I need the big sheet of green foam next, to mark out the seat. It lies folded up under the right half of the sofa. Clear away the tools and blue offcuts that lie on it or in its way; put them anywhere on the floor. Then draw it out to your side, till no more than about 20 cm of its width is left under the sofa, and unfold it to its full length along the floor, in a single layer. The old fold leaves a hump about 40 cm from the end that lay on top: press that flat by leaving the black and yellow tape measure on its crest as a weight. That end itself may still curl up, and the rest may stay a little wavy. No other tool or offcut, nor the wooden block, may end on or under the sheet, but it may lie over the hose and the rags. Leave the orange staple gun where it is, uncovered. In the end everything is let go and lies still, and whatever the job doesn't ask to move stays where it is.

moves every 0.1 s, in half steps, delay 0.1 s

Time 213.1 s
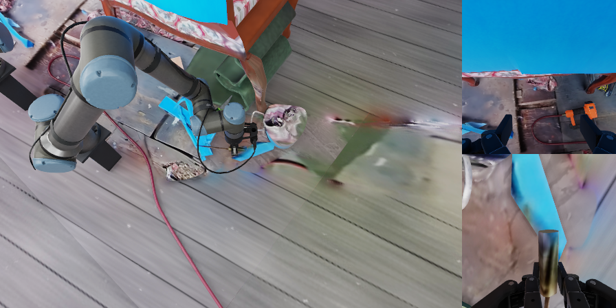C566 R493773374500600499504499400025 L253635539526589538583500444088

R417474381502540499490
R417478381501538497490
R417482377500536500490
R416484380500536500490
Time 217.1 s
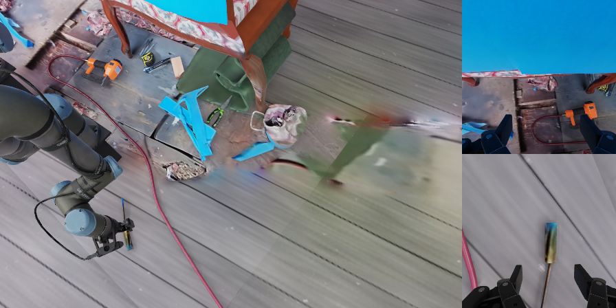C566 R385773285500600500409500458078 L253635539526589538583500444088

R617462587
R619466590
R618464591500502500500
R617466594500504500500
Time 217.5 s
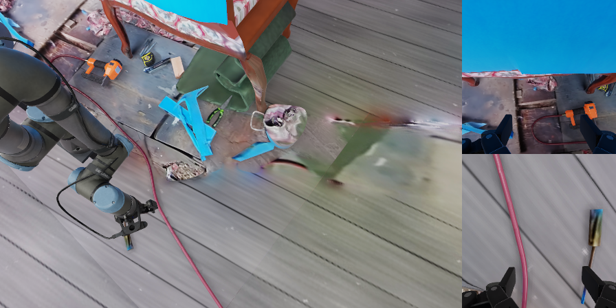C566 R406766301500600500409500459087 L253635539526589538583500444088

R614470598
R609474605500504500500
R604478611
R596482618499504498500
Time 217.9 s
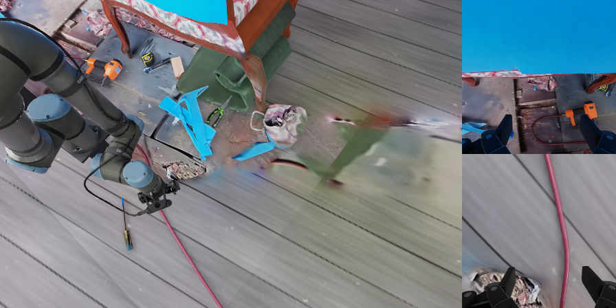C566 R426761319499600500408499462087 L253635539526589538583500444088

R592484623
R583490628
R580492630500502500500
R571498635
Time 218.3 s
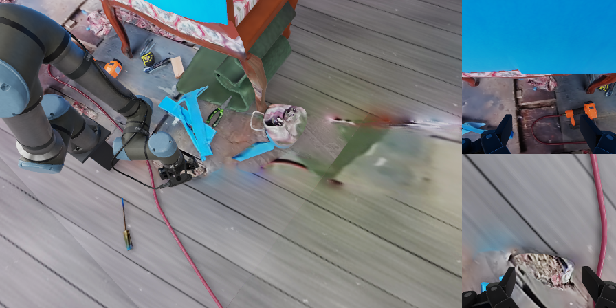C566 R443759342500600499407500463087 L253635539526589538583500444088

R567500637500504500500
R562510635
R562516631
R545546594
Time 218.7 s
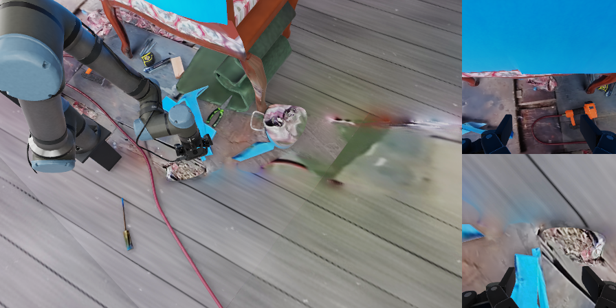C566 R455759366501600500406500465087 L253635539526589538583500444088

R530572559
R510576522
R506558510
R500528500
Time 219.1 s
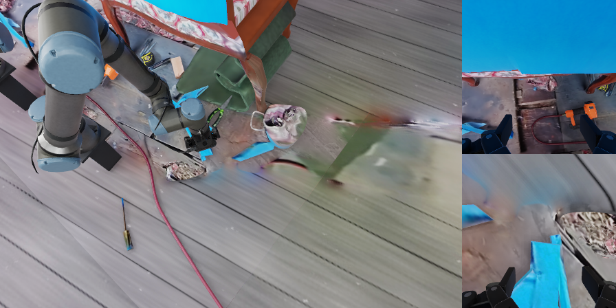C566 R460770377500600500406500465087 L253635539526589538583500444088

R500512500
hold
hold
R500516500
R500530500
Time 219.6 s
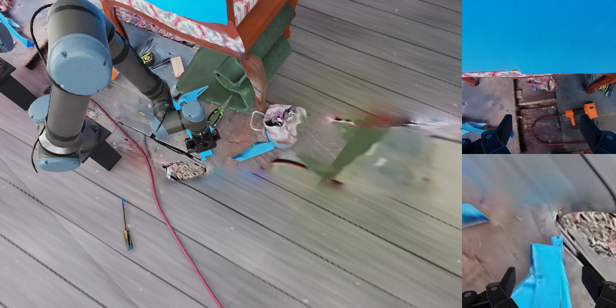C566 R460773377500600500406500465087 L253635539526589538583500444088

R501542502
R503542501
R501544502
R501544502
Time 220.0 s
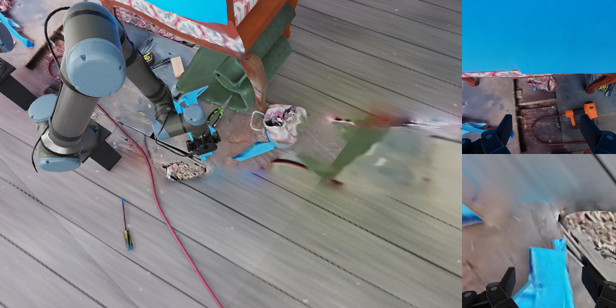C566 R460779377500600499406500465087 L253635539526589538583500444088

R501538502
R503534501
R500522500500500500460
R500512500500500500460
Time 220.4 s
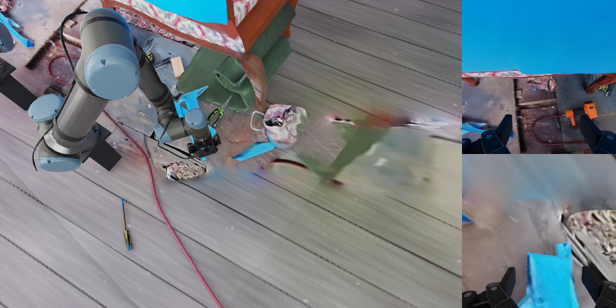C566 R460786377500600499406500465087 L253635539526589538583500444088

R500502500500500500460
R500502500500500500460
R500502500500500500460
R500502500500500500460
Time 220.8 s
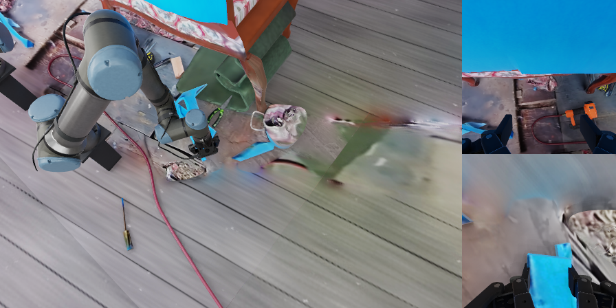C566 R460787377501600500406500465049 L253635539526589538583500444088

R500502500501500502460
R500476500501500502460
R500452500
R496418505
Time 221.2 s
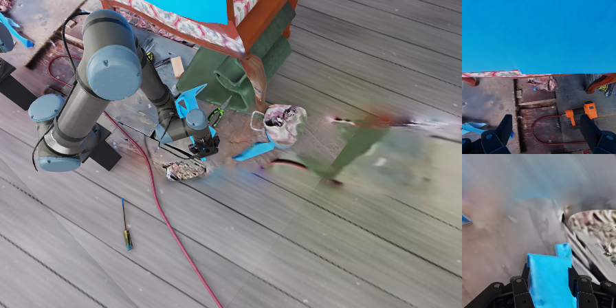C566 R460785377500600500406500465049 L253635539526589538583500444088

R492406509
R471408538499490498490
R453422559499478498490
R429444589500462500490
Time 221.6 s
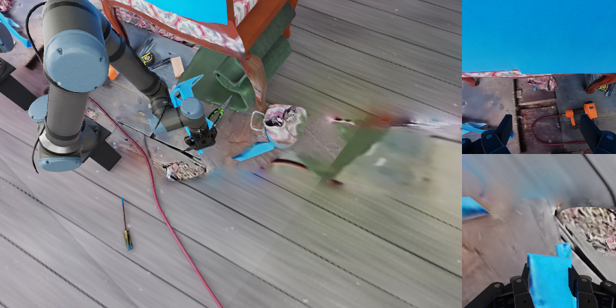C566 R457769381500600499408500461049 L253635539526589538583500444088

R420454602502454499490
R410466612500450500490
R410468612502452499490
R407476611500454500490
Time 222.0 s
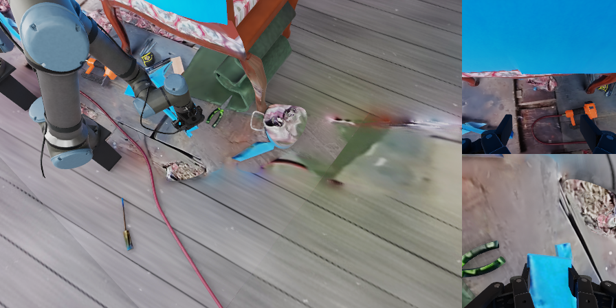C566 R442761399500600500422500437049 L253635539526589538583500444088

R406480610500454500490
R404484609500454500490
R403486607500454500490
R400492606500454500490
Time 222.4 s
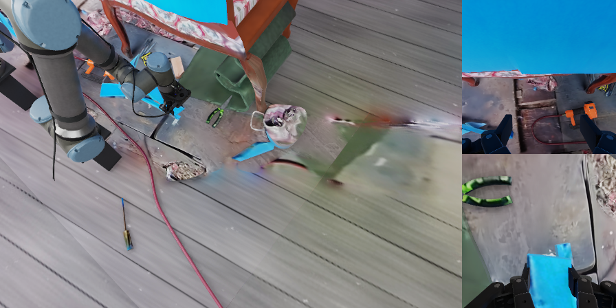C566 R425758419500600499444499417049 L253635539526589538583500444088

R398494607502454499490
R394498601502454499490
R390498598500454500490
R384498588500452500490
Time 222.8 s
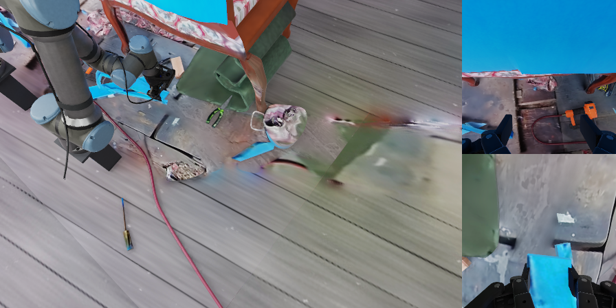C566 R406757438500600500470500405049 L253635539526589538583500444088

R379496582500452500490
R371496568502450499490
R366496559500450500490
R362496545500450500490
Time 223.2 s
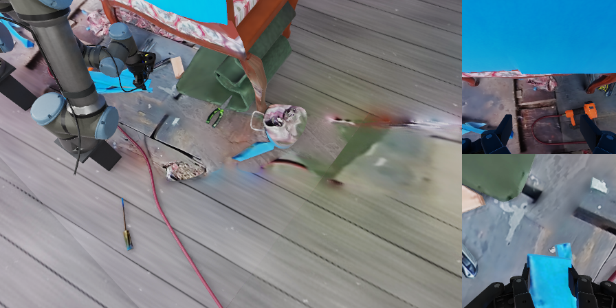C566 R384757452500600500501500400049 L253635539526589538583500444088

R361496539500450500490
R356500526500448500490
R353502518500446500490
R353506502500450500490
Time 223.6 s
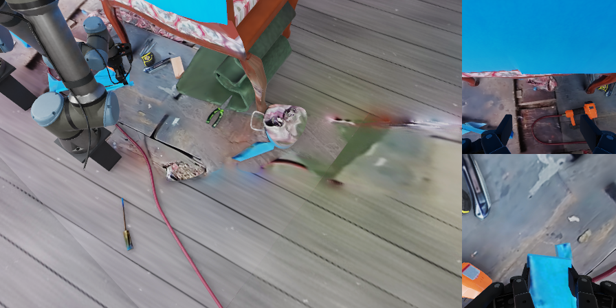C566 R358757459501600499533499406049 L253635539526589538583500444088

R356510491500452500490
R359518473500456500490
R362524465500456500490
R369532453500454500490
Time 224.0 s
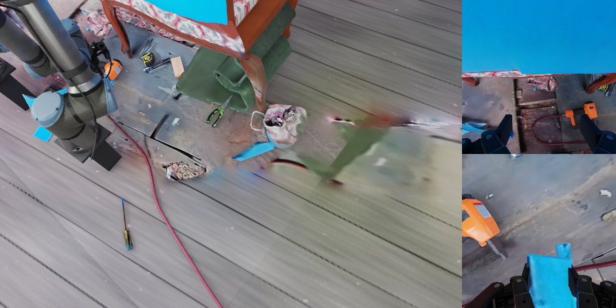C566 R332759457501600500560499420049 L253635539526589538583500444088

R374540450500448500490
R399554457500462500490
R418566466500478500490
R457582481
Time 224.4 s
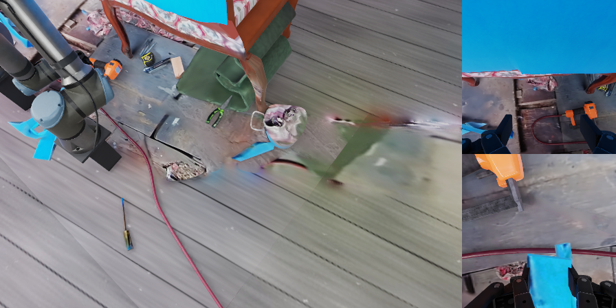C566 R310767449501600500579499439049 L253635539526589538583500444088

R479590491
R499576498
R500558500
R498538501
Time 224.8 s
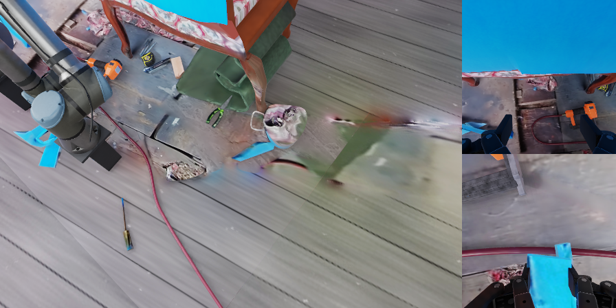C566 R307782447501600500580499440049 L253635539526589538583500444088

R498534501
R500518500500500500530
R500508500500500500530
R498500501500500500530
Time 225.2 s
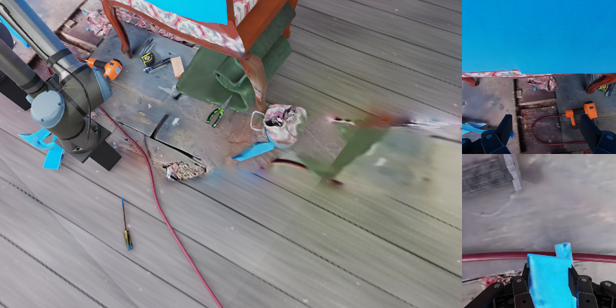C566 R306787447501600500580499440053 L253635539526589538583500444088

R498500501500500500522
R500500500500500500509
hold
hold
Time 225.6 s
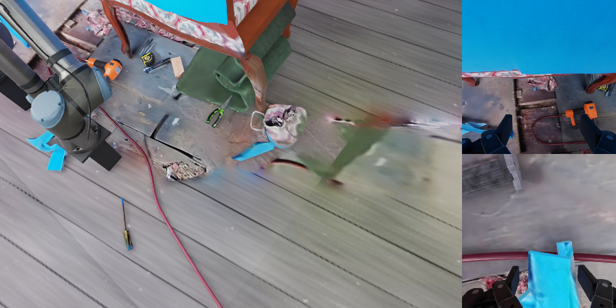C566 R306787447501600500580499440079 L253635539526589538583500444088

hold
R500476500
R500450500
R501412502
R501396502
R534396515503500501506
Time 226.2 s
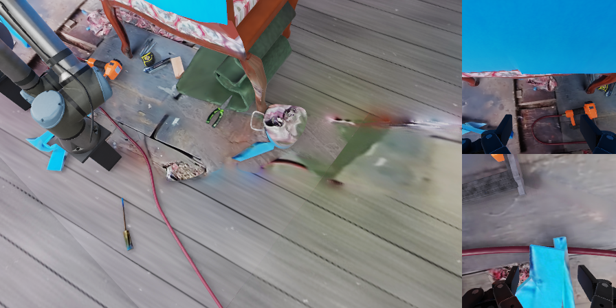C566 R307777447501600500580499440079 L253635539526589538583500444088

R566410526503500498506
R613440543507500496506
R631460554508500493500
R649474554509500492500
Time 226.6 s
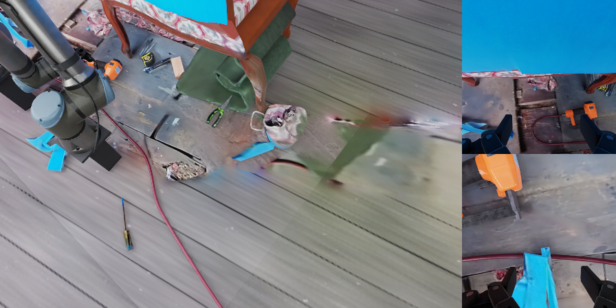C566 R320762452503600502580499440085 L253635539526589538583500444088

R648472555509500492500
R650474540510500494500
R654478531510500494500
R659482507510500494500
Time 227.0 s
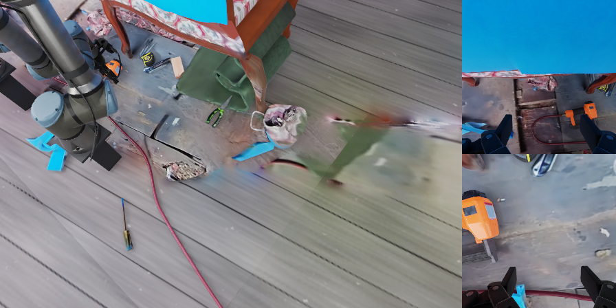C566 R347758461507599508580499440085 L253635539526589538583500444088

R658484494509500492500
R656486474509502492500
R654488462509502492500
R651492445512502493500
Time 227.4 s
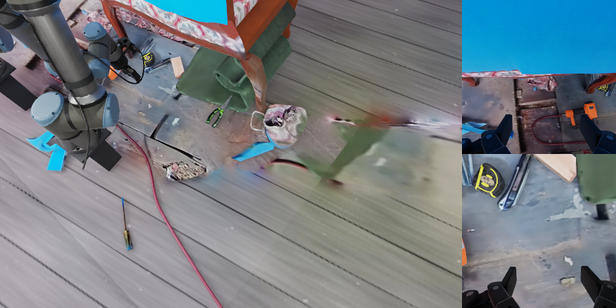C566 R376755459512598514580499440085 L253635539526589538583500444088

R647496438509502492500
R644502430509502492500
R643502431509502492500
R641504428510500494500
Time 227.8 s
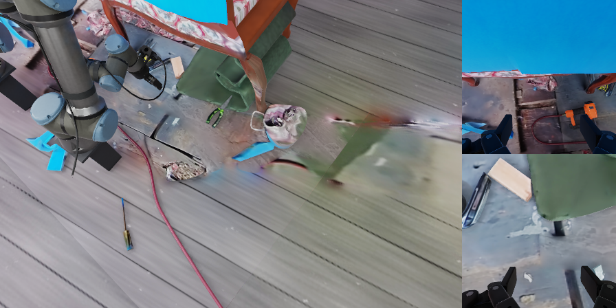C566 R403754448517596521579499439085 L253635539526589538583500444088

R637504430510500494500
R635508429508500493500
R630512429508500493500
R629514428508500493500
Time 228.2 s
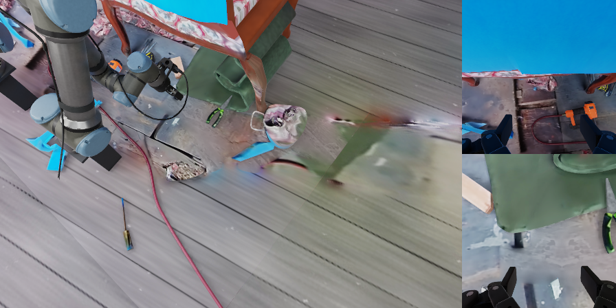C566 R428755435521594526579499439085 L253635539526589538583500444088

R628516426509500495500
R626520427510500494500
R627524429510500494500
R603542454506500494500
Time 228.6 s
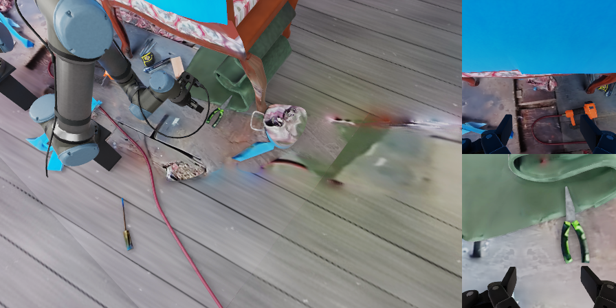C566 R451758421524592532579500439085 L253635539526589538583500444088

R580558479
R541560504
R524548509
R508526509
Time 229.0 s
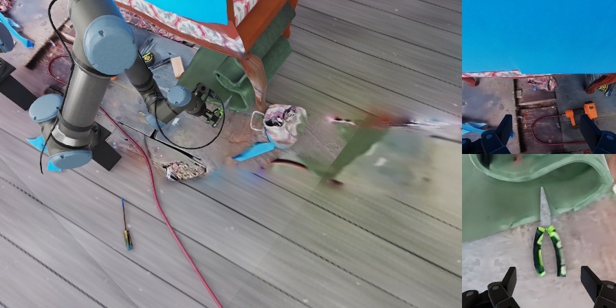C566 R464767418526591533579499439085 L253635539526589538583500444088

R503512505
hold
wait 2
R504506500491498508500
R508512498480494514500
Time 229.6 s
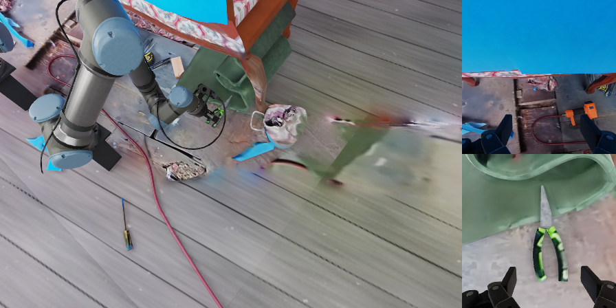C566 R465770418525591533579500439085 L253635539526589538583500444088

R513514499471488521500
R512516500469488523500
R512520505477492516500
R509524504488496507500
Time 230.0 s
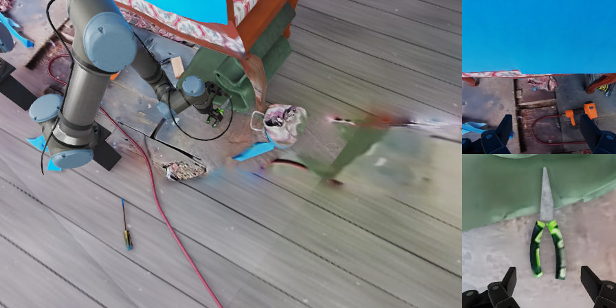C566 R467773418512598518583500444085 L253635539526589538583500444088

R507530505
R505534504
R506536506
R503536505
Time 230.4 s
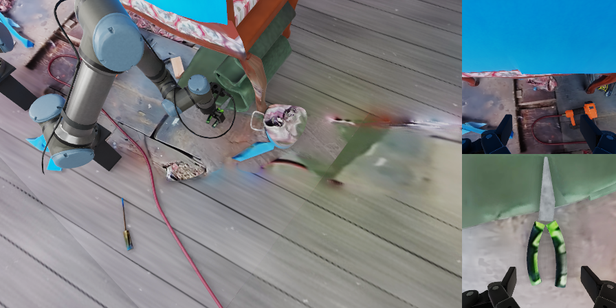C566 R468779419510598514584500445085 L253635539526589538583500444088

R504532507
R503530505
R503520505500500500460
R501510502500500500460
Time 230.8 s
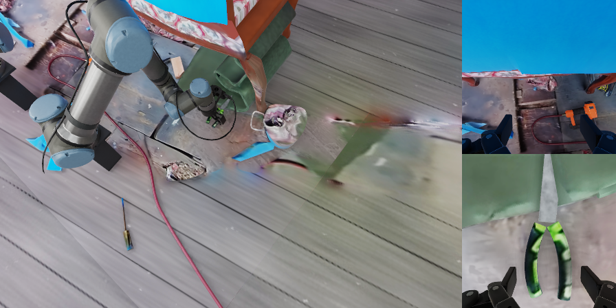C566 R468784420510598514584500445085 L253635539526589538583500444088

R501502502500500500460
R502502499500500500460
R495498496500500500460
R502500499500500500460
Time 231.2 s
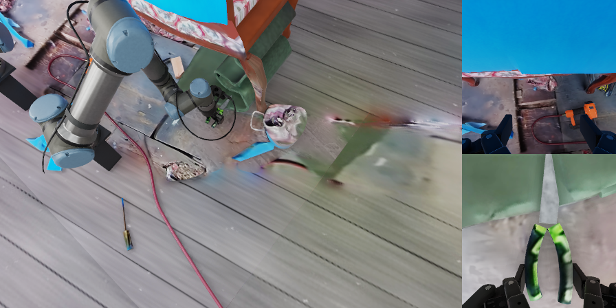C566 R468784420510598515584500445062 L253635539526589538583500444088

R500500500500500500460
R500500500
R503490501
R499490498
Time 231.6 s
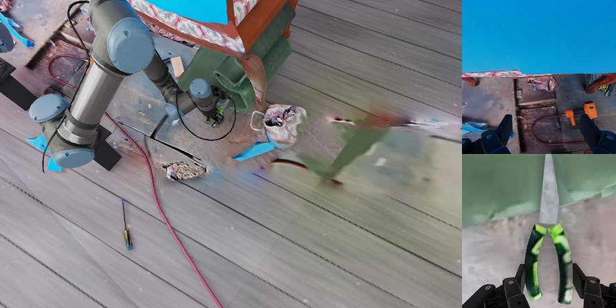C566 R468785420510598515584500445062 L253635539526589538583500444088

R499492498
hold
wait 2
R490482483
R478466466
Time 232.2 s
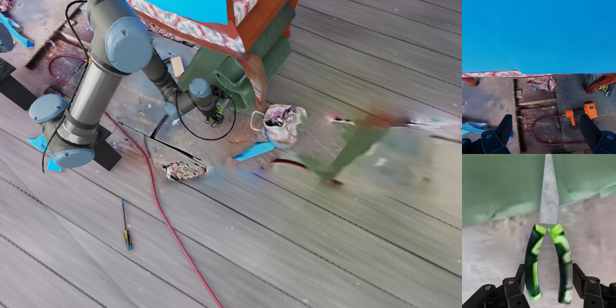C566 R468783420510598515584500445062 L253635539526589538583500444088

R466448441
R464442430
R467442408501528502490
R474448395499556503490
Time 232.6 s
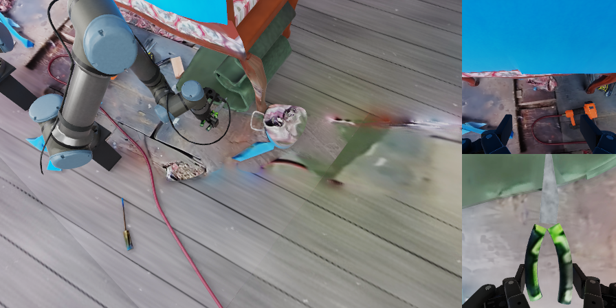C566 R462775409510598515583500444062 L253635539526589538583500444088

R477454380498576501490
R481456375499576498490
R481460363500576500490
R480464354500576500490
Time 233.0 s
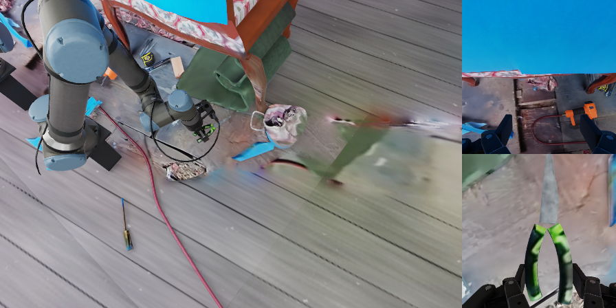C566 R458766387515599509551500414062 L253635539526589538583500444088

R480474345500572500490
R482480342500566500490
R485488338500560500490
R484492336500558500490
